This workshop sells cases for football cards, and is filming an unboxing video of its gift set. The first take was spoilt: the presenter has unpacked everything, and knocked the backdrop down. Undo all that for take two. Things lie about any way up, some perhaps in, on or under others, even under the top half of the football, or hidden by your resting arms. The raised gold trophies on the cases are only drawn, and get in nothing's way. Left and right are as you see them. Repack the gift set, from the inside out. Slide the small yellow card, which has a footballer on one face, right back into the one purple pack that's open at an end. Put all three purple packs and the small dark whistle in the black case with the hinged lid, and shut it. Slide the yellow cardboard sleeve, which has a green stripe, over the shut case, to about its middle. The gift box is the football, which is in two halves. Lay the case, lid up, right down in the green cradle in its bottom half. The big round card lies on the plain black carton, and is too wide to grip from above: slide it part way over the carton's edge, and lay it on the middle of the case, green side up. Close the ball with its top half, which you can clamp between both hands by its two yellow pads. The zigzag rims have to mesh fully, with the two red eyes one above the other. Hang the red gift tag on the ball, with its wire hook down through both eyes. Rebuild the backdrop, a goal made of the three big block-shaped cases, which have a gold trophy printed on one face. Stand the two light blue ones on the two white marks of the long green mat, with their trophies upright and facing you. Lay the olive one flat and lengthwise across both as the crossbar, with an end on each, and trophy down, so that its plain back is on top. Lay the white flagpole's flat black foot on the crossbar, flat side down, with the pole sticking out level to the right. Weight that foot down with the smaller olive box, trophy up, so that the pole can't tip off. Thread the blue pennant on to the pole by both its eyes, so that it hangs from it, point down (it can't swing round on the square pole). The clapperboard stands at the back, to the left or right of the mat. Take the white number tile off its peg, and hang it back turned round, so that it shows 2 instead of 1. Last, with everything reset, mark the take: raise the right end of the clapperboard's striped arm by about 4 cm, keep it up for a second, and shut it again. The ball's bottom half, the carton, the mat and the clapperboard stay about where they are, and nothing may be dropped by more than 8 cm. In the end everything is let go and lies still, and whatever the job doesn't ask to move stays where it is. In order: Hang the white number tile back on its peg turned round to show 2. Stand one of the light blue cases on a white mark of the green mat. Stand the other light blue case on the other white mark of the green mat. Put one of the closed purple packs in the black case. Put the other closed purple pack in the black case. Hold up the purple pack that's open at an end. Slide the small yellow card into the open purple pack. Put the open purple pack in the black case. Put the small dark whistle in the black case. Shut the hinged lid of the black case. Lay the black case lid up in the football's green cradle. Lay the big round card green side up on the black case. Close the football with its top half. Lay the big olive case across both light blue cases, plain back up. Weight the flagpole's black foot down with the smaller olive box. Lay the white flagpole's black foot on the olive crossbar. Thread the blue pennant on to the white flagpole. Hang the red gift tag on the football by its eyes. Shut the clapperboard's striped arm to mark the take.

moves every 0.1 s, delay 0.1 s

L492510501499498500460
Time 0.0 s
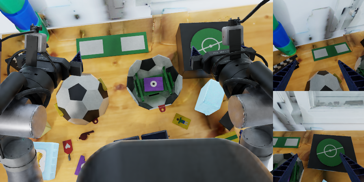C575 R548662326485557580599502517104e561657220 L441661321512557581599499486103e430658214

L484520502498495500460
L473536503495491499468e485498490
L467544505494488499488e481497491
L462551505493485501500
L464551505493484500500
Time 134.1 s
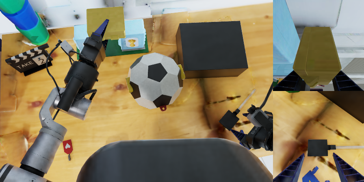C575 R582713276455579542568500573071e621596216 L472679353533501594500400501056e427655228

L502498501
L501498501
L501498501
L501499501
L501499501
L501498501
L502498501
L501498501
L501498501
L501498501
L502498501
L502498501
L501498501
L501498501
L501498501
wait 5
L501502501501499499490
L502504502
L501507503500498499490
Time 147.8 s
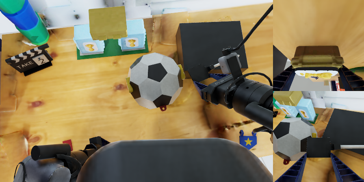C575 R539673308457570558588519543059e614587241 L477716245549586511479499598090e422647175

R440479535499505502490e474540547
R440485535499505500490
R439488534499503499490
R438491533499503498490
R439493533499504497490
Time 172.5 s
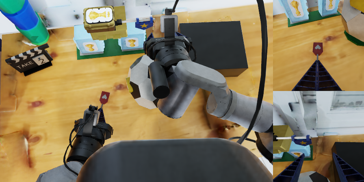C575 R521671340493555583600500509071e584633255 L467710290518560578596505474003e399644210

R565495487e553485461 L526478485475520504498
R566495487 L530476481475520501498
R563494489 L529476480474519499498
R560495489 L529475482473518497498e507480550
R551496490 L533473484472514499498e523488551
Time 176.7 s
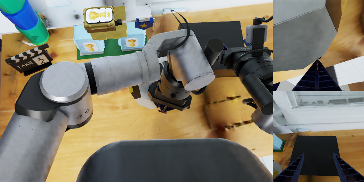C575 R567667331493555583600499509071e616611228 L516690282493598483595501468003e464608273

L499500500499500499516
L499500500500500500512
hold
hold
hold
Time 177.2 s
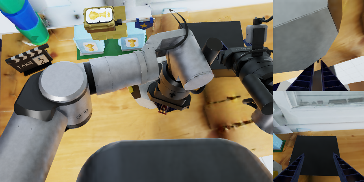C575 R567667331493555583600499509071e616611228 L516691282494598483595500468018e461607274

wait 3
L501489497500500500508
L501478494500500499508
L499463499503497490505
L495454504505494483500
L489456515508492476500
L487462522511492472500
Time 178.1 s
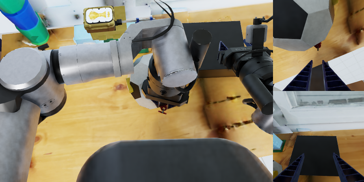C575 R567667331493555583600499509071e616611228 L515673284516598491595482476026e442604275

L479476537514491472500
L478488544516491473500
L474500551517489475500
L474505554517489475500
L473512552517488476500
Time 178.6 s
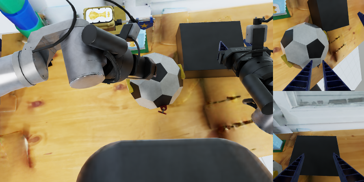C575 R567667331493555583600499509071e616611228 L504666309560576525580444479026e407612264

L471515551517486477500
L470522540517484480500
L468525534518481481500e494553448
L463528518512477483500e506563435
L453529512506472484500
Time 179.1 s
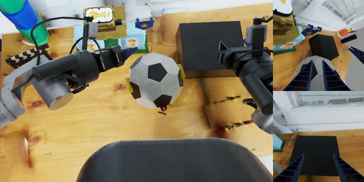C575 R567667331493555583600499509071e616611228 L490675329567537564562425479026e398632239

L442523507499470485500
L435520505493469485500
L431515505490470486500
L432513503488471486500
L431510503488472487500
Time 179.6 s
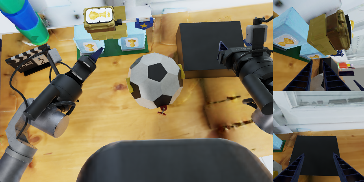C575 R567667331493555583600499509071e616611228 L459685333534533588542411517026e411652211

L432509501487472487500
L433508501487473488500
L436507501488474488500
L446506501490479490500
L456503502492483492500
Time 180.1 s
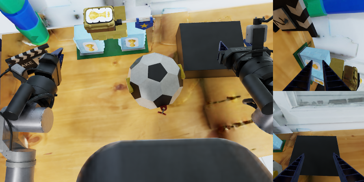C575 R567667331493555583600499509071e616611228 L427690333502550587507413549026e423657206

L469502502494488495500e493498509
L479502501496492496500e487497506
L490502500498497499500
L497502500
L498501500
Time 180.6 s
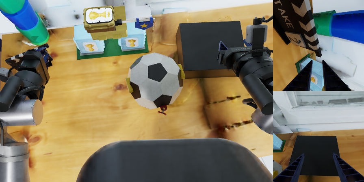C575 R567667331493555583600499509071e616611228 L418690333495555584496416555026e423657209

hold
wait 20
L499502507
L498505514500500501500
L499507517
L499509515e490496514
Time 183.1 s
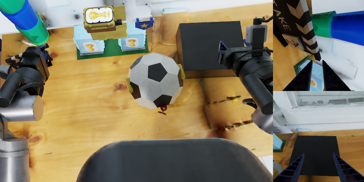C575 R567667331493555583600499509071e616611228 L417692338494555584496416555026e422656212

L500509512e489496511
L500508510
L501498506502501496500
L499488502504500493500
L497485498504500491500
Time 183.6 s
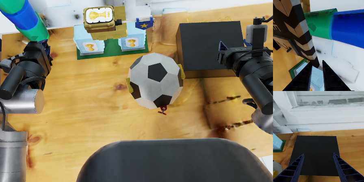C575 R567667331493555583600499509071e616611228 L417692342497553585492415552026e418655216

L498484498504500490500
L495484498505500490500
L496484498506500489500
L495488497504500491500
L496490498503500492500
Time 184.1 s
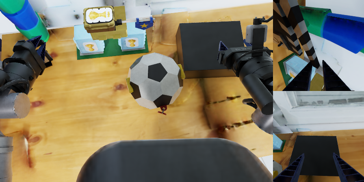C575 R567667331493555583600499509071e616611228 L416684341507545589475414545026e412653213

L498494499502500496500
L498500499
L500502499
hold
hold
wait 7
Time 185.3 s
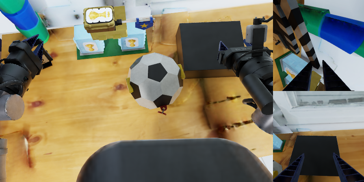C575 R567667331493555583600499509071e616611228 L415683341509543590472415544026e411652212

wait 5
L502507501498500505500
L504513501495500511500
L506515502495500512500
L505513503495500511500
L504514502495500509500
L503513502497500508500
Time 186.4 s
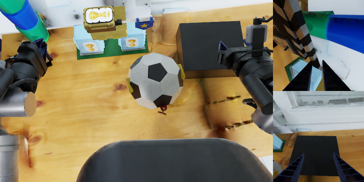C575 R567667331493555583600499509071e616611228 L416690342499552586490415551026e416654214

L502513501497500507500
L502512501497500506500
L502500494498500503500
L502492486
L501486482e492498481
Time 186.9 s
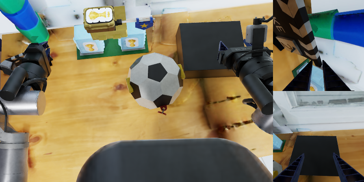C575 R567667331493555583600499509071e616611228 L417693339495555583497416555026e419655214

L500487481e491497480
L501489485
L501492489
L500496495
L499499499
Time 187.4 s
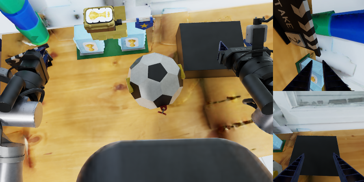C575 R567667331493555583600499509071e616611228 L418689332495555583496416555026e417655208

hold
hold
hold
hold
hold
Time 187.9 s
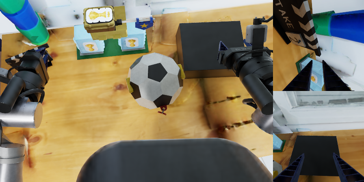C575 R567667331493555583600499509071e616611228 L418689332495555583496416555026e417655208

hold
hold
hold
hold
hold
